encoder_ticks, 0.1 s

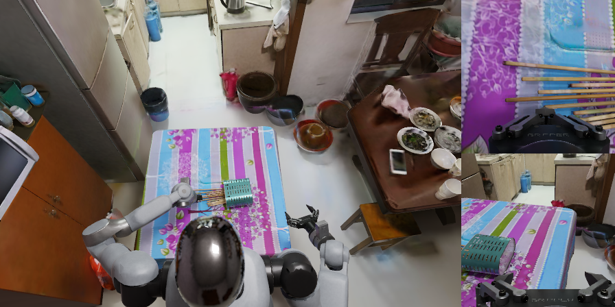R joints -120 74 71 135 20 -32 -38, 306 -342 218, 80 21 -56, 26 -97 0, 102. L joints 30 -46 39 -99 -120 26 -61, 449 121 13, 26 -13 -96, 4 -99 15, 0. Camera -102 -41 1403, 52 -2 -86, -6 -100 -1
687,2885,2858,3582,2277,1687,1620,102,2384,1527,2491,925,680,2348,1355,0

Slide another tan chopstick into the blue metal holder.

687,2885,2858,3582,2277,1687,1620,102,2357,1464,2519,949,670,2316,1317,0
